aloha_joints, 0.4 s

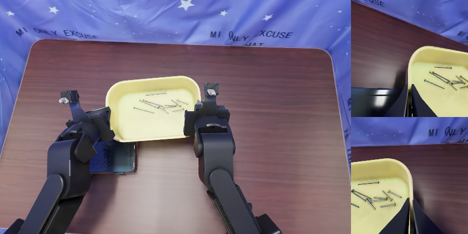R joints -11 2 30 -100 -7 -26 55, 467 -49 124, 78 17 -61, 12 -99 -13, 4. L joints 5 -20 -21 112 33 37 -49, 434 192 125, 78 -14 -62, 10 -94 33, 5. Camera 232 -24 723, 31 6 -95, 7 -100 -4
[0.083, -0.341, -0.374, 1.951, 0.567, 0.641, -0.849, 0.05, -0.194, 0.039, 0.520, -1.744, -0.127, -0.455, 0.952, 0.04]

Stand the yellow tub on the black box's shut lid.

[-0.089, -0.402, -0.254, 2.077, 0.595, 0.672, -0.792, 0.00, -0.171, -0.019, 0.609, -1.741, -0.085, -0.447, 0.954, 0.00]
